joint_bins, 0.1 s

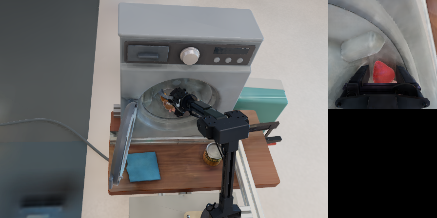R joints 13 26 10 -33 33 -35, 420 47 136, 47 -23 -85, -82 24 -51, 47. Camera -205 246 922, 61 -13 -78, -7 -99 11

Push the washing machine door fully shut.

130 118 133 131 135 125 255
